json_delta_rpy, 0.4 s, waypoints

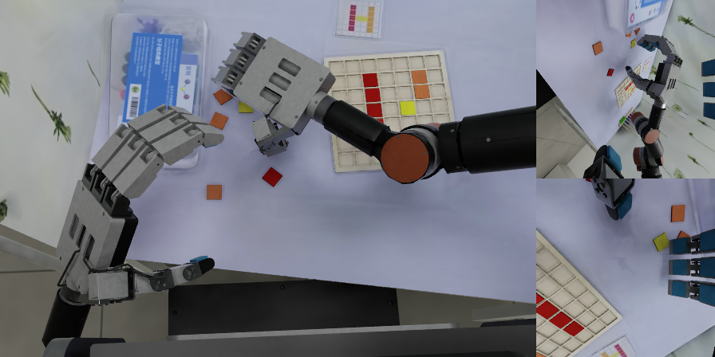R 449 22 42, 7 -23 -97, -95 -31 0, 76, tips -102 -52 143, -122 -145 145, -95 -162 142, -68 -178 139. L 241 126 185, 16 -77 -62, 97 0 26, 141, tips -105 37 147, -155 202 129, -125 219 128, -94 233 128. Camera 85 36 907, 28 -1 -96, -4 -100 0

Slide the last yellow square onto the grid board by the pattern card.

{"right": {"position": {"x": -7.9, "y": 5.5, "z": -14.9}, "rotation": {"roll": 0.0, "pitch": -0.1, "yaw": 0.0}, "grip": 0.56, "thumb": {"thumb_x": 0.3, "thumb_y": -0.3, "thumb_z": -0.1}, "index": {"index_x": 0.5, "index_y": 0.7, "index_z": 0.0}, "middle": {"middle_x": 0.6, "middle_y": 0.9, "middle_z": -0.1}, "ring": {"ring_x": 0.2, "ring_y": 0.3, "ring_z": 0.0}}, "left": {"position": {"x": -0.1, "y": -0.1, "z": 0.1}, "thumb": {"thumb_x": -0.3, "thumb_y": -0.1, "thumb_z": 0.0}, "index": {"index_x": 0.2, "index_y": -0.3, "index_z": 0.2}, "middle": {"middle_x": 0.4, "middle_y": -0.7, "middle_z": 0.4}, "ring": {"ring_x": -0.3, "ring_y": 0.5, "ring_z": -0.3}}}
